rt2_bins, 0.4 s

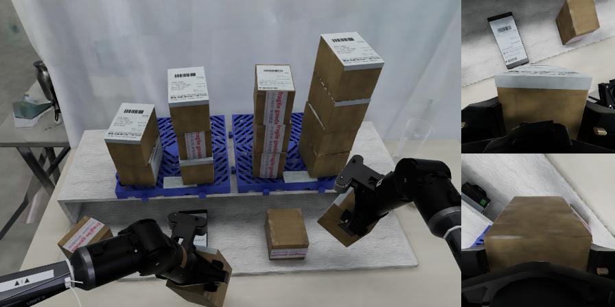R 282 -278 232, 35 11 -93, -69 70 -18, 80. L 172 59 177, 23 -26 -94, -33 -93 17, 78. Camera -131 0 828, 71 -1 -71, -2 -100 0

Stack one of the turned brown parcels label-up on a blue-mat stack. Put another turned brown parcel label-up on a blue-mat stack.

0 126 135 179 137 74 128 101 136 134 165 97 93 120 102
